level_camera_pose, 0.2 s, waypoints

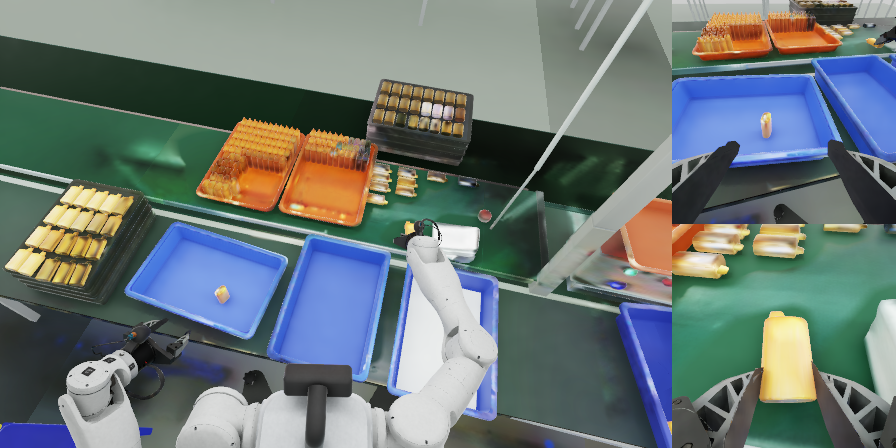R 309 1187 772, 5 71 70, 100 1 -8, 40. L -407 1030 365, 36 56 74, 91 -3 -42, 82. Camera 1285, 2 82 57, 100 -3 0
R577797443505571570600501492040 L398758341536556574591497458082

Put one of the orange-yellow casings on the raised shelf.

R578797444506571571600500492012
